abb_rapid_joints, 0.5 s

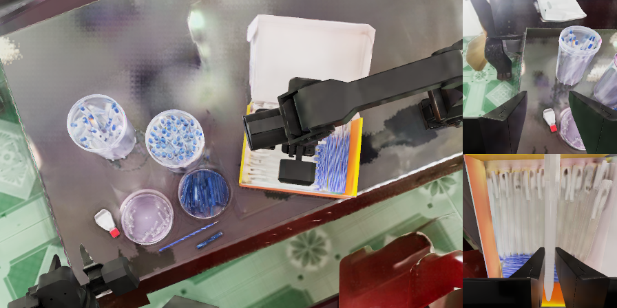R joints 0 100 81 -70 0 21, 156 -102 118, 0 1 -100, 64 -77 0, 7. L joints 54 44 50 -41 14 10, 257 320 248, 77 -30 -57, -36 -93 1, 39. Camera 106 112 1130, 11 -10 -99, -68 -73 0
T_ROB_R: MoveAbsJ [-0.3,99.9,80.5,-70.0,0.0,20.8], vmax, fine, tool0;
T_ROB_R: g_MoveTo 7.0;
T_ROB_L: MoveAbsJ [54.0,44.1,49.5,-41.0,14.4,9.6], vmax, fine, tool0;
T_ROB_L: g_MoveTo 39.1;

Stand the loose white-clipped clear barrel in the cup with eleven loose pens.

T_ROB_R: MoveAbsJ [0.3,86.2,73.6,-51.3,6.2,17.4], vmax, fine, tool0;
T_ROB_R: g_MoveTo 0.0;
T_ROB_L: g_MoveTo 38.5;
